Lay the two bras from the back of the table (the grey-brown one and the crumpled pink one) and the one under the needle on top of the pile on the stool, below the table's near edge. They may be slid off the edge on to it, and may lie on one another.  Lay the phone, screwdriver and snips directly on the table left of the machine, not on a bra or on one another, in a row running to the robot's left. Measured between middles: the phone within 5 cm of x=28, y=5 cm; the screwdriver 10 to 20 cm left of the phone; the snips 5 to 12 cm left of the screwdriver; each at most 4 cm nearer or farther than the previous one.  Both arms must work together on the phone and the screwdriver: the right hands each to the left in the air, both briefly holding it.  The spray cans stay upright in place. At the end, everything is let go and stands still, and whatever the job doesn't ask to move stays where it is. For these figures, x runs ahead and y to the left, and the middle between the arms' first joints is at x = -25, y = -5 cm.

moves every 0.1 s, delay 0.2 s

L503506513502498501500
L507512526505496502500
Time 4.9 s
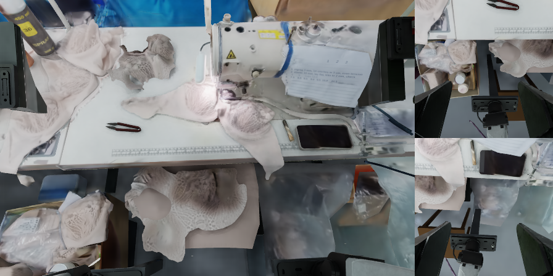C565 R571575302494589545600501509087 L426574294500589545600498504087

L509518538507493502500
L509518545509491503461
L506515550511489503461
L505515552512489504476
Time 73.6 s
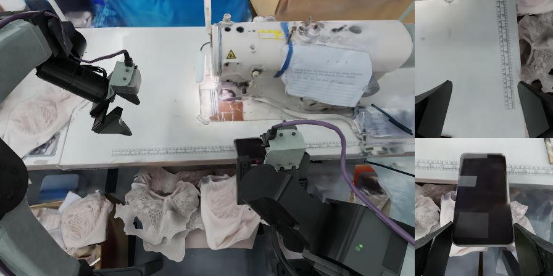C565 R528623284491565576599499513076 L456621319570571494494497400086

R450460539521472520490
R454455535522479520490
R455456536522478519490
R456457538521477518490
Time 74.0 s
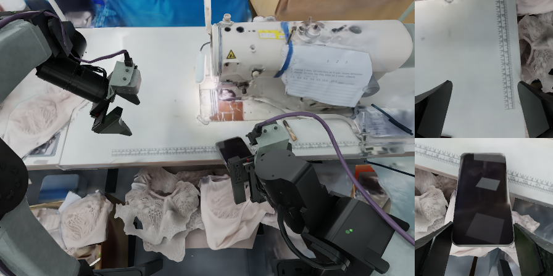C565 R524627287472565570594503534076 L456621319570571494494497400086

R457459542521474518490
R457459543522472518490
R454457542524470518490
R453458540524468518490
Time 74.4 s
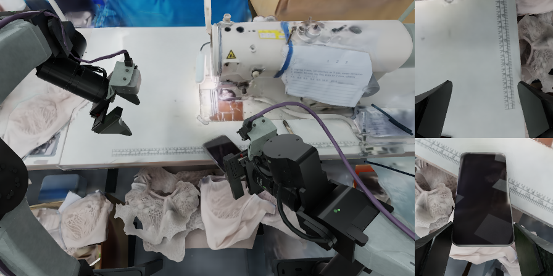C565 R519631292454564561584509553076 L456621319570571494494497400086

R452459539523467517490
R452458539524467517490
R457453535524475516490
R458454534524475516490
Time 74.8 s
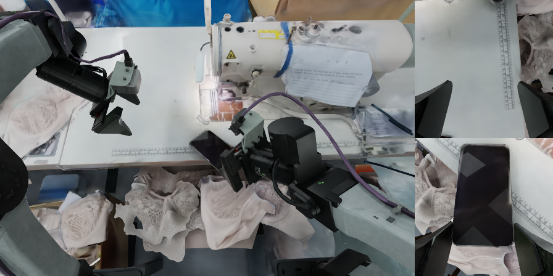C565 R513635296437562547568514572076 L456621319570571494494497400086

R458457536524473515490
R458460541524474515490 L505506500
R460462539524476514490 L509511500
R464462534524479514490 L511513501
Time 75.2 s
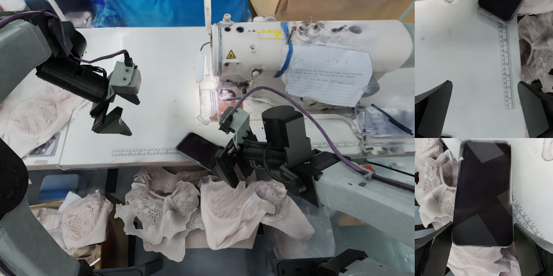C565 R507638298425558531549518585076 L456621319570571494494497400086

R467462532523482513490 L512510503
R473461531521488513490 L511507505
R477460531520492512490 L509505505
R480460530519495512490 L508504505
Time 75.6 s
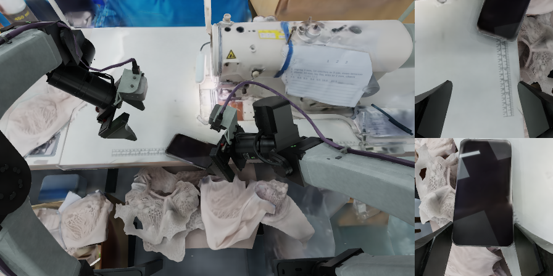C565 R502639300419555519533517593076 L459625317570571492493495400086

R480461530518496511490 L509503504
R481462530518496511490 L509503504
R481462530518497511490 L508502504
R483465527517497510490 L506499505
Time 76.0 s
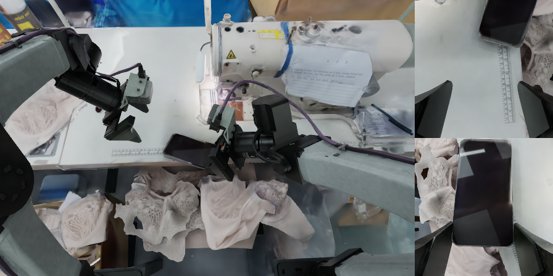C565 R501638300417553518530515594076 L461628317570571492494495400086

R487472522515498509490 L504497505
R490479518512499507490 L503496504
R493484514510500505490 L503496503
R495488512508501504490 L503496503
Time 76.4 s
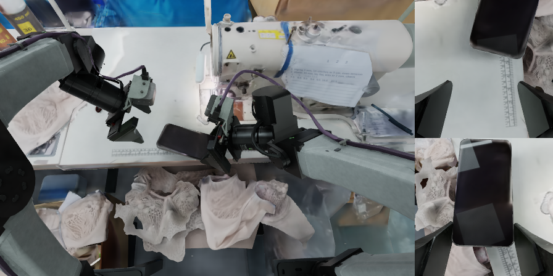C565 R498633304414548519527511596076 L462629318570571492494495400086

R496490510507501503490 L503496502
R497493507505501502490 L503498501
R499496504 L502499501
R500499502
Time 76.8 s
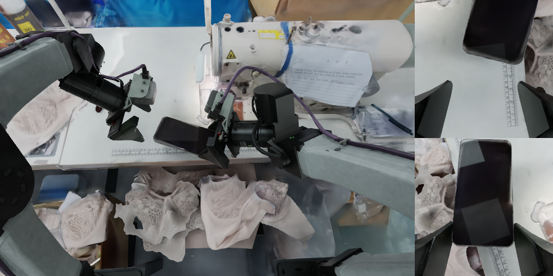C565 R497630307412543521526505596076 L462628318569572494494497400086

hold
hold
hold
R501502499
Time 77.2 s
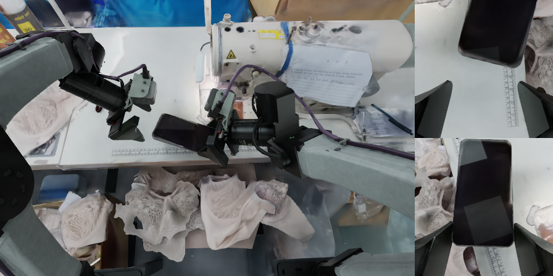C565 R496629308412541522526503597076 L462628318569572494494497400086

hold
hold
hold
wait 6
L506500497500500502500
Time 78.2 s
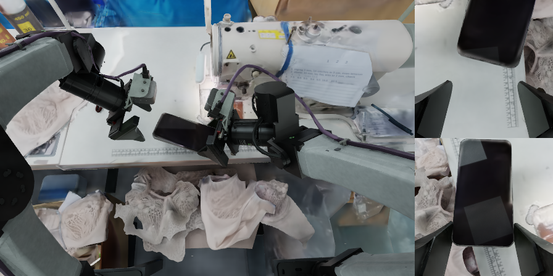C565 R497629308412542523527503596076 L462628318570571494494497400086

L512500494500499504500
L516500491500499506500
L516499490501498508500
L506499496502498508500
L498501500502497507500
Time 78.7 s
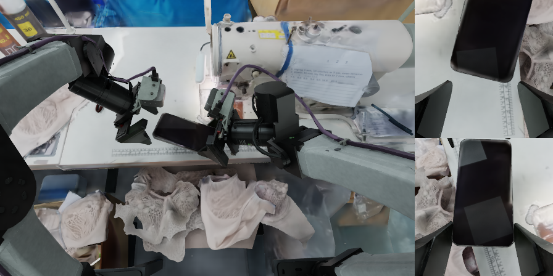C565 R497629308412542523527503596076 L468628316569572492493496400086

L495503510501497505500
L496504515501498505500
L499503514501506505500
L501504512501514505500
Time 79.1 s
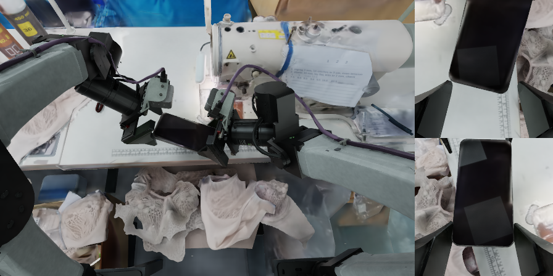C565 R497629308412542523527503596076 L470627315568573494495496400086

L502510503499520505500
R499500498 L502512498498523505500
R498499496 L498511491498518505500
R498499496499497501490 L496511486499513504500
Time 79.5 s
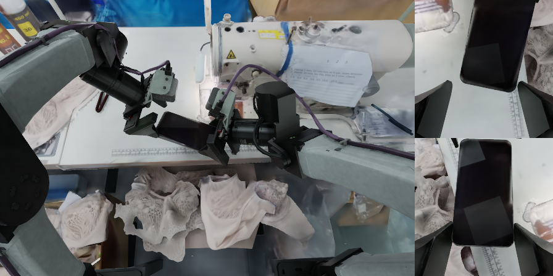C565 R497629309413542525529502596076 L472625320567574489485499401087

R498499496499497501490 L500510485499508504500
R498499497 L505511485497505504500
R499499498 L509507487498504504500
L509504491500503504500
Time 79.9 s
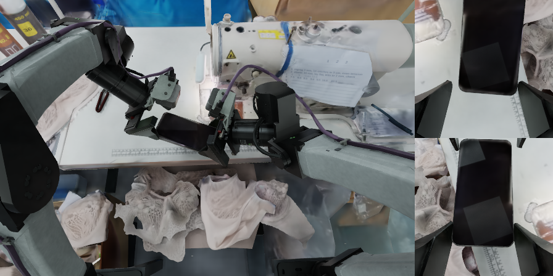C565 R497629308412542524528503596076 L474627318565574482475499403087

L506503494501501504500
R500500502 L501501497501500504500
R500499502 L500499498501500504500
R500499502 L501499499501499504500
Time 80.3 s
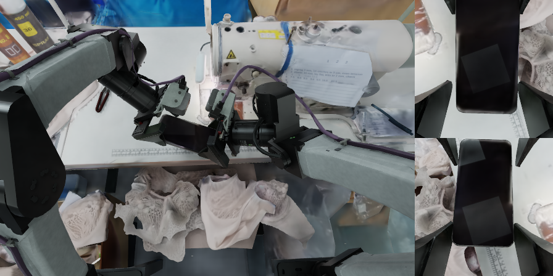C565 R497629307412542522526504596076 L479628315564574478471497404087

R500499502 L503499498502500504500
R500499503 L504499498502500503500
R500499502 L501500498502500503500
R500499502 L498500499501499503500
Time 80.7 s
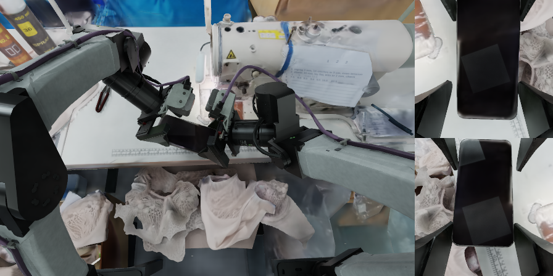C565 R497629307412542522526505596076 L480628314564574478471496404087

R500499502 L496500499501499503500
R500499502 L495500499501499503500
R500499502 L495500499501500503500
R500499502 L496500499501500503500
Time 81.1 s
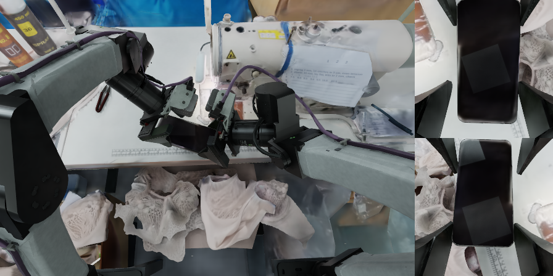C565 R497629307412542522526505596076 L482628314564574478471497404087

R500499502 L496500499501500503500
R500499502 L496500499501500503500
R500499502 L497501500
R500499502 L498501500
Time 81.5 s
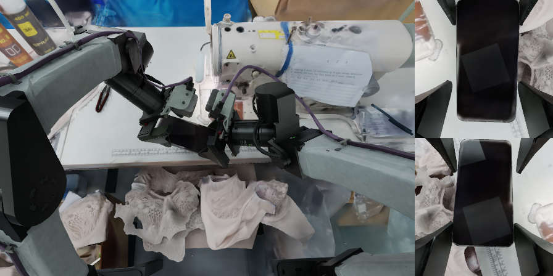C565 R497629307412542522526504596076 L481628314563575479472497404087

R500499502
R500499502
R500499502
hold
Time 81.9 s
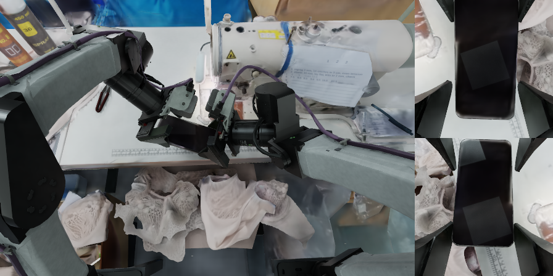C565 R497629307412542522526504596076 L481628314562576479472497404087

hold
hold
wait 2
L500501500500500500460
L500501500500500500460
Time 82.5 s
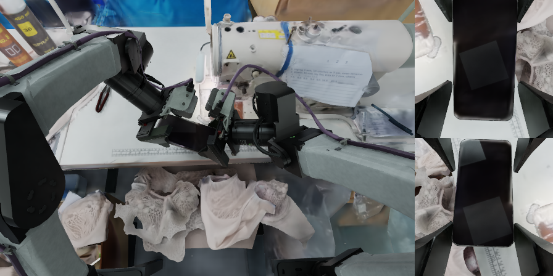C565 R497629308412542523526504596076 L481628314562576479472497404087

L500500500500500500460
L500500500500500500460
L500500500500500500460
hold
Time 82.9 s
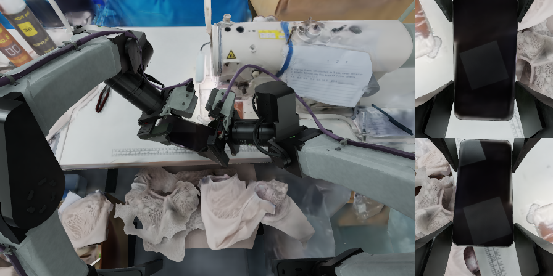C565 R497629308412542523526504596076 L481628314562576479472497404077

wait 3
R500500500500500500514
R500500500500500500512
R500500500500500500511
R501503498 L502499500
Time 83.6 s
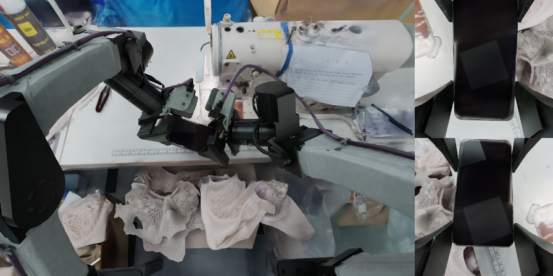C565 R497629308412542523526503596081 L480628314561576479472497404077

R502505496 L502498501
R502505496 L502498501
R502505496 L502498500
R511501494 L502498500
R519497491 L502498500
R527493488 L502498500
R531490485 L502498500
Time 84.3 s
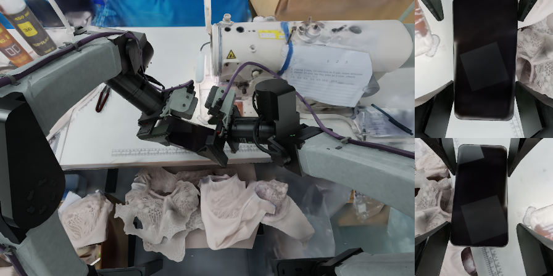C565 R497628309412541523526502596087 L480629314561577479471497404077

R534495487496503498500 L492492502499492499490
R536503485494506498500 L483487505499485499490
R540513486492512497460 L477483508500478499490
R543517490491516497460 L472481512501474498490
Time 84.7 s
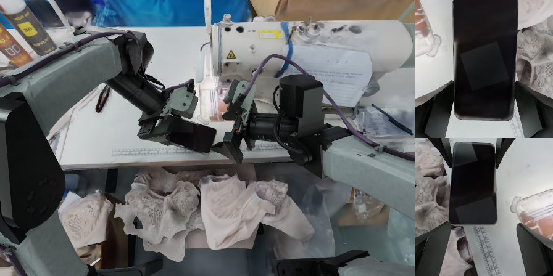C565 R506622310413539529531498595087 L480628314561577480474496404077

R544517495491520496465 L475485516502472498490
R546517499491523496488 L479490519502473499490
R547518500490526496493 L483496522502473499490
R548519500490527496500 L484499525502472500490
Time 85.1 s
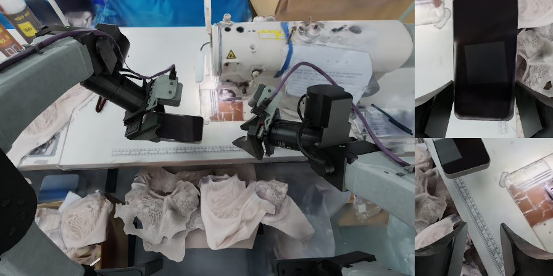C565 R519624309419542541545499590040 L472624315564577495498495400077

R548519501490527496500 L484501529503471501490
R549519502490528497500 L484500532504471502490
R549519502490528497500 L484499537506470502490
R549519501491528497500 L485497539507470503490
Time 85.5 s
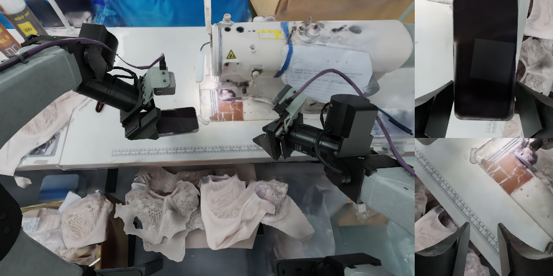C565 R533627312433546558565500576036 L468625318564576508523491403077

R549518501492528498500 L486494541508469503490
R549517501492528498500 L487491543509469503490
R549516502493528498500 L490489543509469503490
R549514503494528497500 L491488544510469502490
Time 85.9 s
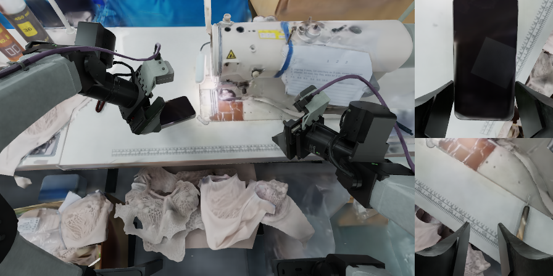C565 R548631314451552570582501557036 L466627324558578523547490412077

R535512501496521498500 L495487543511469502490
R521510499497514499500 L497488543511469502490
R509509497497508501500 L498487542511468502490
R506508497497506501500 L497486543512468502490
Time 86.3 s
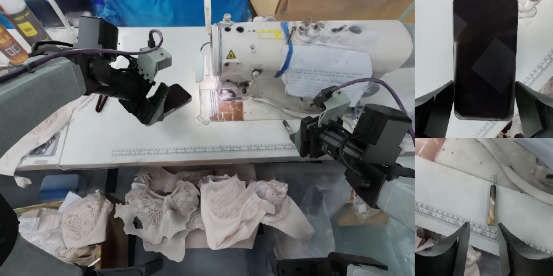C565 R559633316468555577592500539036 L465627330550579536566491426077

R505508497497505501500 L495488543513467502490
R505507497498505501500 L494489543513467501490
R504507497498504501500 L491495542513466501490
R503505498498503501500 L489502541512466501490
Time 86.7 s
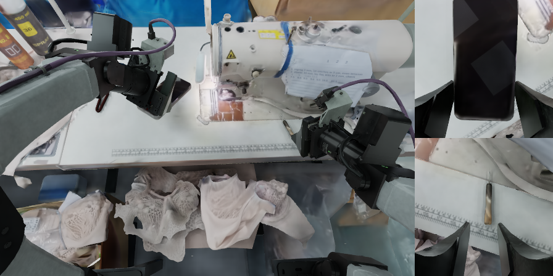C565 R561633316471556578594500535036 L467626335538579547583493445077

R501503499 L488511539511469501490
R500501500 L488518535510473501490
L488521531509477502490
L489515528509482503490
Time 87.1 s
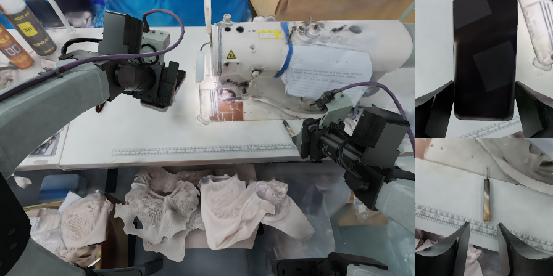C565 R562635315473557578595501532036 L468625340525577558594494467077

L492509528510487503490
L494506527511491503490
L495507526511492503490
L496510524510493503490
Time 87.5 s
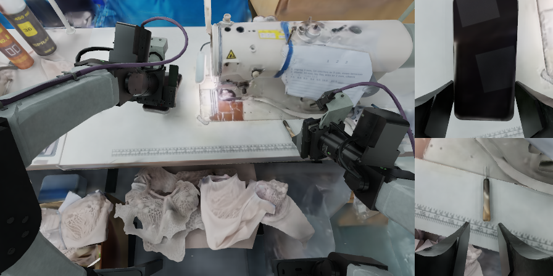C565 R562635315474557578595501531036 L467631342517578560598494481077

L496511523509494503490
L496511523509494503490
L495507523510494504490
L495504524510494504490
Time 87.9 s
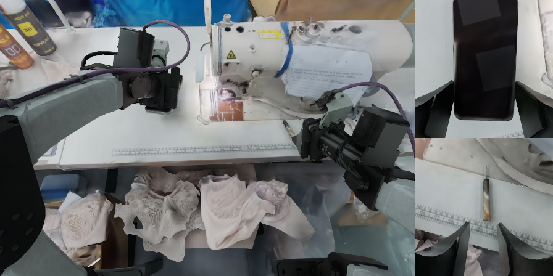C565 R562635315474557578595501531036 L468634342516578561598493482077

L494502523510494504490
L493501524510494503490
L492501523509494503490
L492501522509494503490
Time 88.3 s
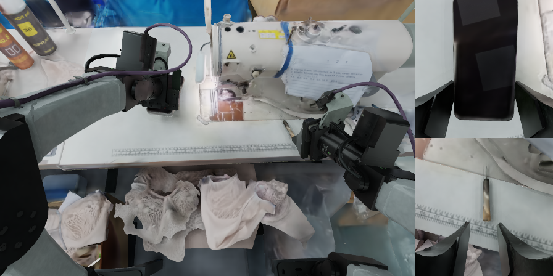C565 R562635315474557578595501531036 L468635342516577561598494482077

L493500520508495503490
L494496518508496502490
L497492515508497501490
L499491512507498500490
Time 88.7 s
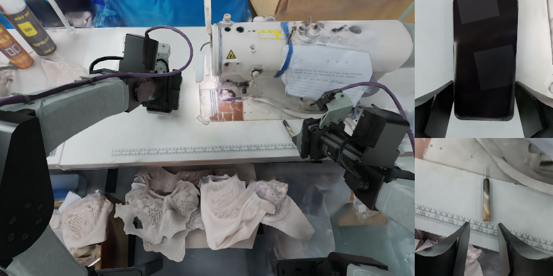C565 R562635315474557578595501531036 L467638344513577562599496485077

L500494508504499500490
L500497503
hold
hold
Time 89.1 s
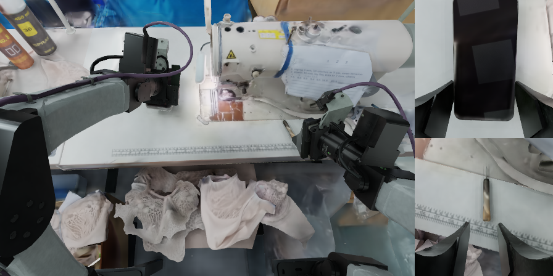C565 R562635315474557578595501531036 L466636348510573568599498487077

hold
R502507505501500500500 L501504500
R504513509502500501500 L501508500
R504515512503500501500 L500510500
R504508509504500501500 L500510499
R502503509506499501500 L500512498
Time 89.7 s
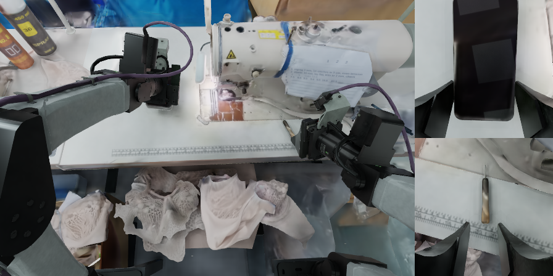C565 R562637316474558577595502531036 L466636348510572568599498487077

R501501508506499501500 L500512499
R500505505505499501500 L500513499
R499504503503499501500 L500511499
R499503502503499501500 L500510499
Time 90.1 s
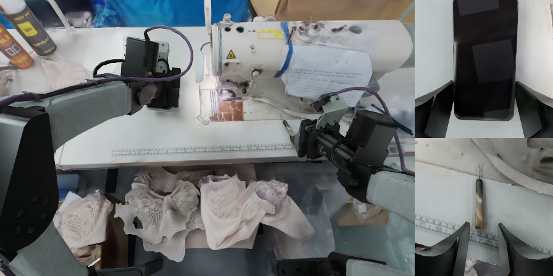C565 R564642318475557578595501530036 L466639348510573568599498487077

R499502503503499501500 L501510500
R498505501 L501511500
R498506500 L500512499
R498503500 L500509498
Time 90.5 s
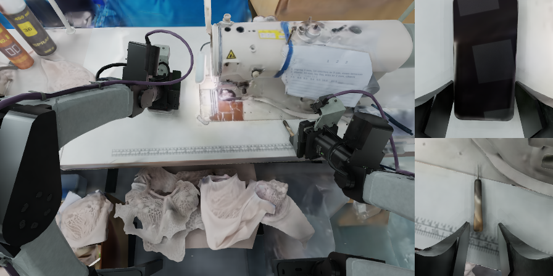C565 R564643319475556579595501530036 L466641348510573568599498487077

R498503498 L500506499
R498503496 L500503499
R498503496 L500504499
R498503496 L500504499
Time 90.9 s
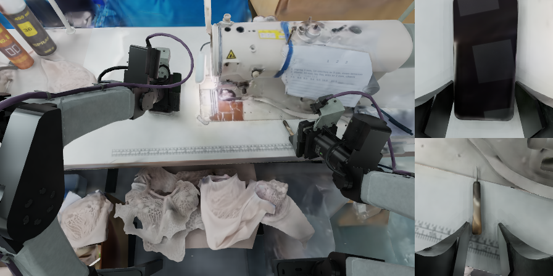C565 R564644320475554580595500530036 L466643348510573568599498487077

R498503497 L500504498
R498503497 L500504498
R499503497 L500503498
R499503497 L500503498
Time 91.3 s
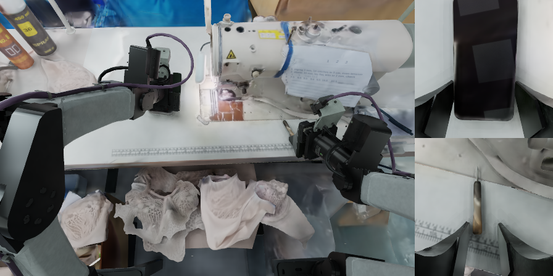C565 R564644320474553581595500530036 L466643348510572568599498487077

R499503497 L500502498
R499503498 L500502498
R499503498 L500502498
R499503498 L501502498
